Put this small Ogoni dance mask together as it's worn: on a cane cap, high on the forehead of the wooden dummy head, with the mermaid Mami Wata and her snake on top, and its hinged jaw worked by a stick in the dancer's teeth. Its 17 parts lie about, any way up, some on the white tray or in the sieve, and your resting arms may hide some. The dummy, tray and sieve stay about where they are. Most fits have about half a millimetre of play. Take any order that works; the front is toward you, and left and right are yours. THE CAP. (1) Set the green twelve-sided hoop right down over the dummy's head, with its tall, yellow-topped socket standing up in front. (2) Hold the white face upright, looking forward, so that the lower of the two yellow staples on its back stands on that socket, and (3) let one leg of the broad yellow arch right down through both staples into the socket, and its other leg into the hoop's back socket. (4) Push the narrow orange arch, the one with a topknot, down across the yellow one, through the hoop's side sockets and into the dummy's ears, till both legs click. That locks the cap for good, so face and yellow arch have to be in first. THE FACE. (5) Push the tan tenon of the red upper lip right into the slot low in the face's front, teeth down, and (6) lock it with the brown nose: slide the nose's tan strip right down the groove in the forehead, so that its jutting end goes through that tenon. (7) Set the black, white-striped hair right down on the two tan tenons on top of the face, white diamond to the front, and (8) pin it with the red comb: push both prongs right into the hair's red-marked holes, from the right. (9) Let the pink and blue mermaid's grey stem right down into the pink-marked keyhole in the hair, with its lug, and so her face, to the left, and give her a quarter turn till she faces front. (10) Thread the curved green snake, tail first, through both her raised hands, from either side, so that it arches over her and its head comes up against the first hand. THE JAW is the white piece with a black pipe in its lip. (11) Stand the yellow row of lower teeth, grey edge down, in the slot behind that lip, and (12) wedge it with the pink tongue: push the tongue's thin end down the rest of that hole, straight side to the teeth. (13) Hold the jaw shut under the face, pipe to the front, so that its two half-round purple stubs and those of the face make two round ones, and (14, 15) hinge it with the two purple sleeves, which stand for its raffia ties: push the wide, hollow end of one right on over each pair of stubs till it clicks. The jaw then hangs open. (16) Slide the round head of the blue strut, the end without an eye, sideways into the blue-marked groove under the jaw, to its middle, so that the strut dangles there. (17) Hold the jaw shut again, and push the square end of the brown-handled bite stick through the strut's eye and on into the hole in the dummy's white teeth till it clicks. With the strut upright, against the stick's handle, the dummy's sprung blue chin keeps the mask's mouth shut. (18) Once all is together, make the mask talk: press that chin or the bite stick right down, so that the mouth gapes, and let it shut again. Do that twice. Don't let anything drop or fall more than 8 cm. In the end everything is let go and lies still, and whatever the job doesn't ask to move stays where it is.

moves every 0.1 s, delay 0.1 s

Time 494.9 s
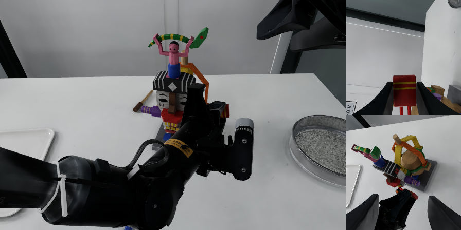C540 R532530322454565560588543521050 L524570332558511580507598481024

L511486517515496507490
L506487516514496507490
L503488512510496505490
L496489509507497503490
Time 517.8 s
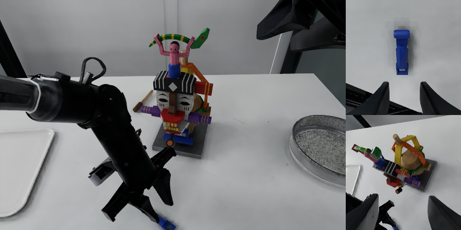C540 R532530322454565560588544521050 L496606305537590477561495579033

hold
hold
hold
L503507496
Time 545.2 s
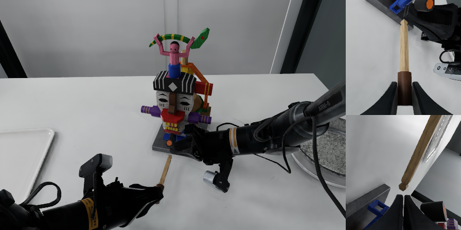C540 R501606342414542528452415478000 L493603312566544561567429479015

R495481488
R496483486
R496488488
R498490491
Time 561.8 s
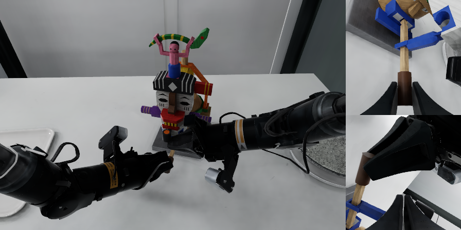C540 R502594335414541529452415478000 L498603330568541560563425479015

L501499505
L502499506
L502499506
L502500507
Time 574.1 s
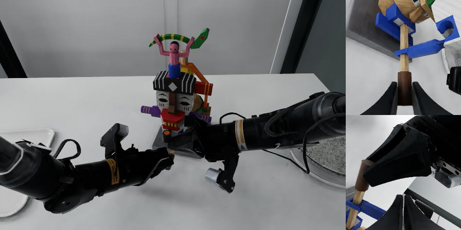C540 R502594335414542529452415478000 L498603332569540560562424479015

L497500495
L498500495
L498500496
L497500496
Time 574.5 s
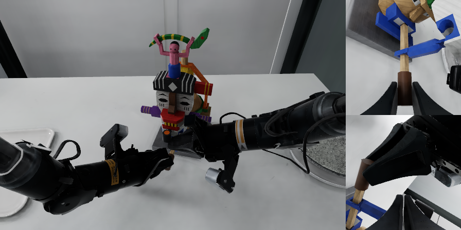C540 R502594335414542529452415478000 L498603332569540560562424479015

L498500496
L498500496
L498500497
L498500497
L499500498
L500500499
L500500500
L501499501500499500490
L502499502
L502499504
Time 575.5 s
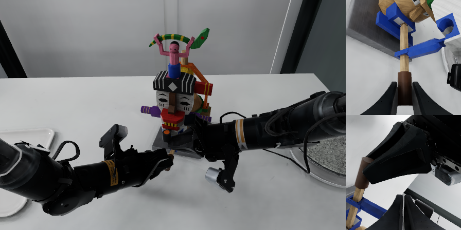C540 R502594335414542529452415478000 L498603332569540560562424480015

L502499505
L502499506
L502499507
L503499508
L504499509
L504499510
L504499509
L500500500
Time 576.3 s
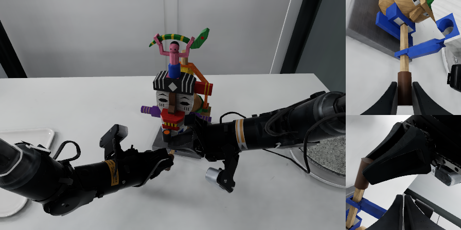C540 R502594335414542529452415478000 L498603332569540560562424480015

hold
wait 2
L500500502501500502490
L500500502502499503490
L500500502501499503490
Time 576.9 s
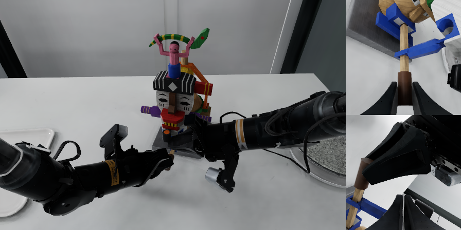C540 R502594335414542529452415478000 L498603332568540561563425479015

L499499503
L500499504
L500499505
L501498506
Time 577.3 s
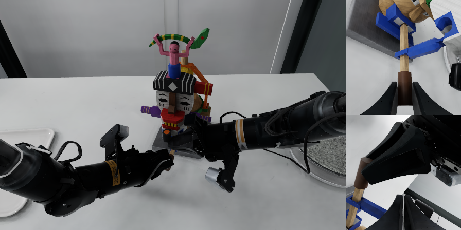C540 R502594335414542529452415478000 L498603332568541561564426479015

L501498507
L501499508
L501498508
L501498507
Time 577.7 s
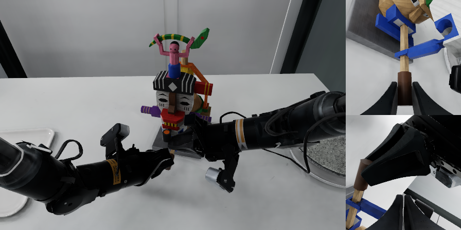C540 R502594335414542529452415478000 L499603332567541561564426479015

L501499507
L501499506
L501498506
L501498506
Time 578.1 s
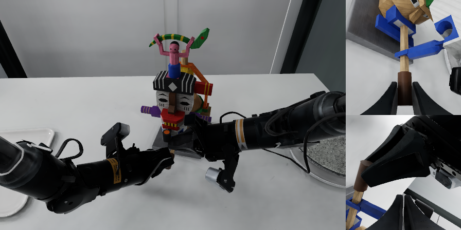C540 R502594335414542529452415478000 L499603333567542561564426479015

L500499505
L500499504
L500499503
L500499502
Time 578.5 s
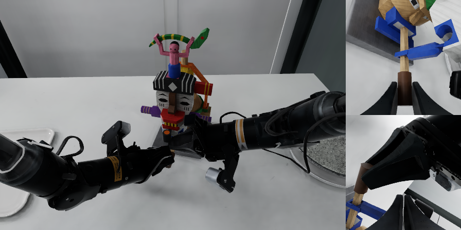C540 R502594335414542529451415478000 L499603334567542561565427479015

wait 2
L500500500
L500500500501499499490
L499501498
L499501496
R499500500 L499501495500500498490
R499501500 L498501494
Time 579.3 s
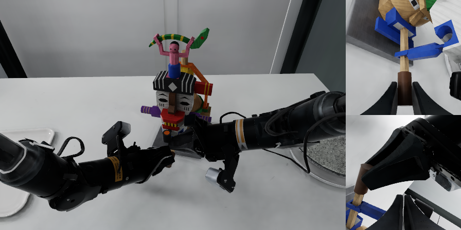C540 R502594335414542529451415478000 L499603334567541561564426479015

L498501494
L498501494
L498501494
L498501494
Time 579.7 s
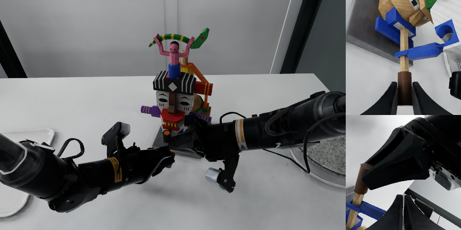C540 R502594335414542529451415478000 L499603334568540562564426479015

L498501495
L499501496
L499500497
L499500498
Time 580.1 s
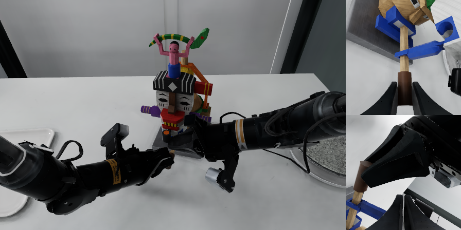C540 R502594335414542529452415478000 L499603333568540561563425479015

L500501498
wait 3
R501502500 L500500500
R501503500 L500499501
R500502500 L500499502
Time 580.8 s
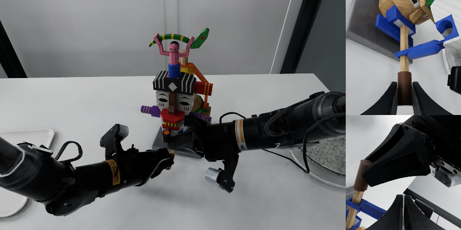C540 R502594336414541529452415478000 L498603333568540561563425479015

L500499502
L500499503
L500498504
L500498505
L501498506
L501499507
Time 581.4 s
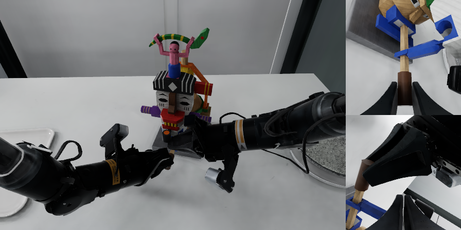C540 R502594336414541529452415478000 L498603333568540561563425479015

L501498508
L501498507
L501499506
L501499506
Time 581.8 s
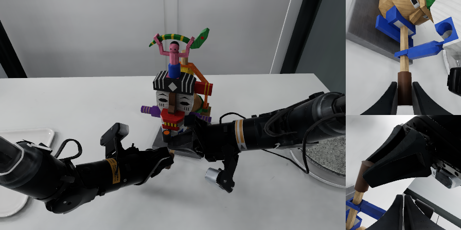C540 R502594336414541529452415478000 L498603333568541561563425479015

L501499506
L501498506
L501499505
L501499505
L501499504
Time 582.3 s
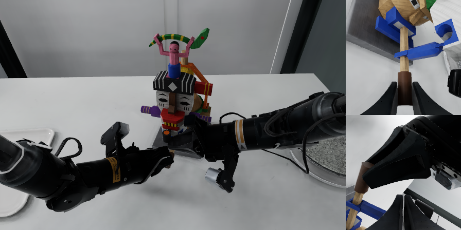C540 R502594336414541529452415478000 L499603333568541561563426479015

L500499503
L500499503
L500499503
L500499503502498500490
L500499502502497500490
L501499503502497500490
L500498504
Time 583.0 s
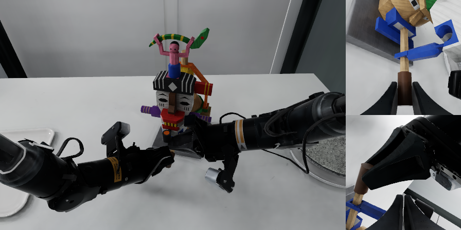C540 R502594336414542529452415478000 L499603334567541562564426479015

L499498504
L499498504
L499498505
L499498506
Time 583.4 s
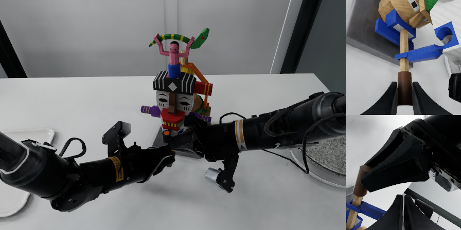C540 R502594336414542529452415478000 L499603335567541562564426479015

L499498505
L499498505
L499498505
L499498505
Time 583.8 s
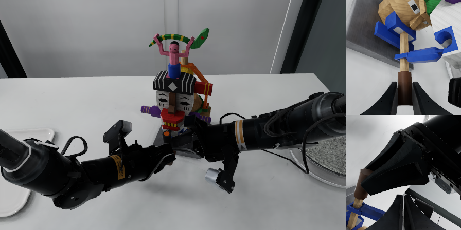C540 R502595336414542529451415478000 L499603336567541563564426479015

L499498504
L499498504
L499498505
L499498505
L499498504
L499498504
L499498505
L499498504
L499499502500500500517
L499500500500500500517
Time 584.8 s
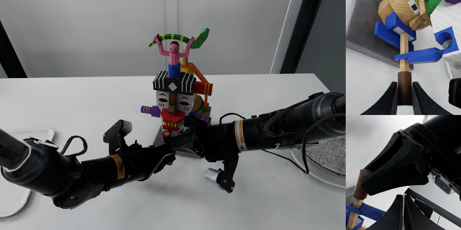C540 R502595336414542529451415478000 L499603336567540563564426479018

L492496495500500500513
L488496484
L484495478501503504500
L484497475504506506500
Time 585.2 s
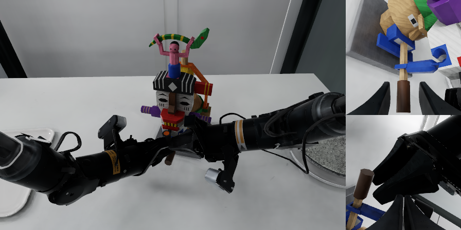C540 R502595336414542529452415478000 L496600337565539565564426480031

L485500478509510510500
L487502481514512513500
R507504498 L488502485517514515500
R513507496 L490502487518514516500
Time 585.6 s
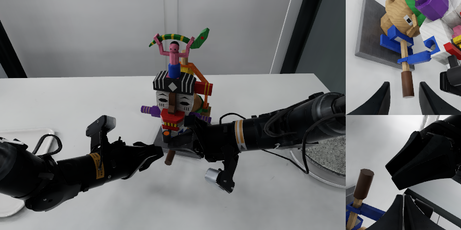C540 R502595335414542529452415478000 L491598334567538564568434468031

R520503494499501500500 L491502491518514515500
R524497494498503500500 L493501492519514515500
R522494494492506503500 L496501494519514514500
R519494494487509506500 L499502494519514514500
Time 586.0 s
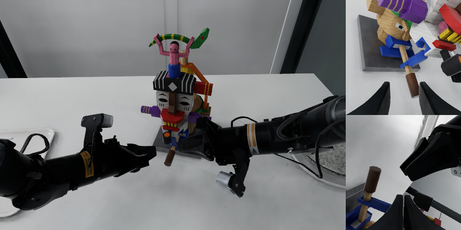C540 R508594334414541530453414482000 L488597334570534563571454446031

R515496495483511509500 L503503496518514513500
R514497497482512510500 L506503497518514512500
R513497499481512511500 L509502499519515511500
R512497500481512511500 L510501500520515511500
